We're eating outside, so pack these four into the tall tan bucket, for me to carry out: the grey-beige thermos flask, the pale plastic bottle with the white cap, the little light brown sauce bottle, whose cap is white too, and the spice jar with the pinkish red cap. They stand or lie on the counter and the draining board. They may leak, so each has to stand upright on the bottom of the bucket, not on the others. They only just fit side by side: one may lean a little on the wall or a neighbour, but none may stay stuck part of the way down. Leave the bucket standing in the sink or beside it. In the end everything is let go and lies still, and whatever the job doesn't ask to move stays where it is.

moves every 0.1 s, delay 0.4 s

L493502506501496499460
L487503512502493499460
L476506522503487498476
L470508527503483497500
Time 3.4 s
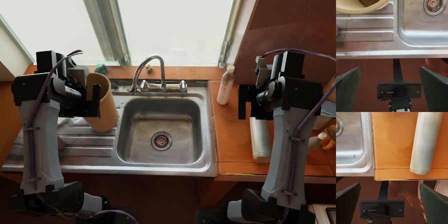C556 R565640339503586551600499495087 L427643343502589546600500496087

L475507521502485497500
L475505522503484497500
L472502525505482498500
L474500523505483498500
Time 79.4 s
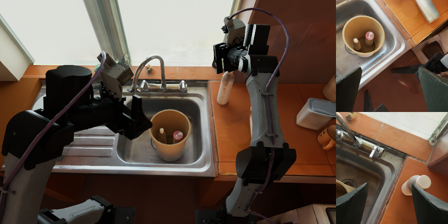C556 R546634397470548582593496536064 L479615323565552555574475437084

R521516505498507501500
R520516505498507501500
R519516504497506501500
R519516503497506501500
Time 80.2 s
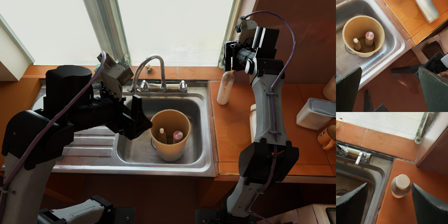C556 R556636401479545587597499524064 L479615323565552555574475437084

R512512500497504500500
R512512500497503500500
R511512500497503500500
R509512500497503500500
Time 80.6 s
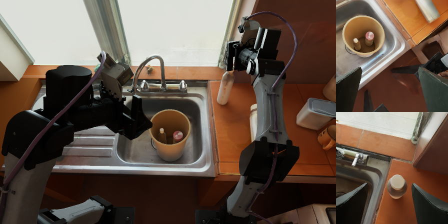C556 R558637402481544587598500522064 L479615323565552555574475437084

R505508500
R502503500
hold
hold
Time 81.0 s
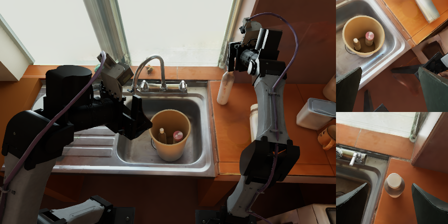C556 R560638402482546587598500520064 L479615323565552555574475437084

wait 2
R499509504
R499518508
R499518506
R498516505
R497513506
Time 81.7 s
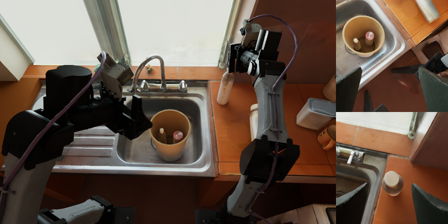C556 R561640402483547587598500519064 L479615323565552555574475437084

R497513507
R496514506
R495514506
R495509504
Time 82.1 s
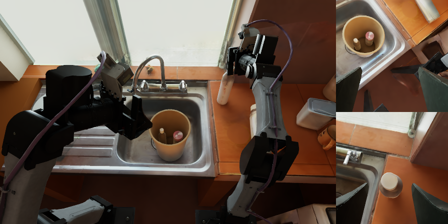C556 R562645404484547587598500518064 L479615323565552555574475437084

R495507503
R495507504
R495508504
R496509504
